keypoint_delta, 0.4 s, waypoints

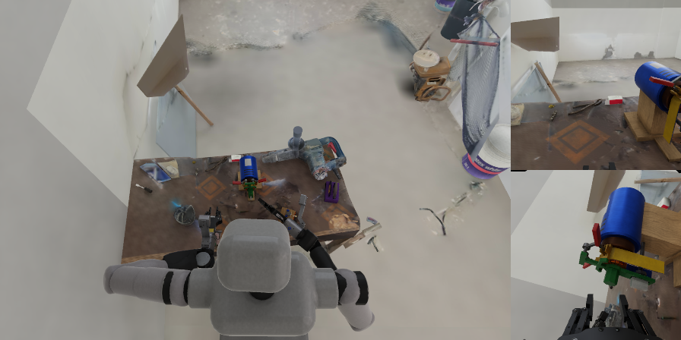R -1 1147 529, -75 -2 66, 16 96 21, 33. L -223 1193 512, 2 26 97, 100 0 -2, 25. Camera 1292, -2 85 52, 100 3 0

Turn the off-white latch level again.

R576492494464532445484490482 L518501504495501499504501499
